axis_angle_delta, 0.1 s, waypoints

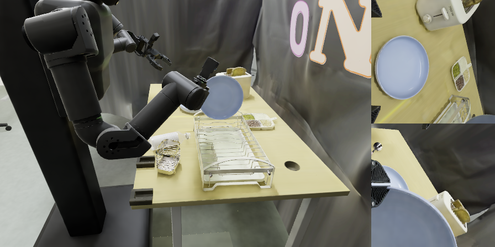R 417 103 258, 22 93 -29, 83 -33 -44, 5. L 271 542 223, 72 -40 -57, -48 -87 1, 108. Camera 269 -828 614, 7 86 -50, 100 -8 0

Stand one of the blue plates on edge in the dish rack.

right position: 0.0 -0.2 -1.0; rotation: 0.59 -0.04 0.81 0.1; gripper: 0.0
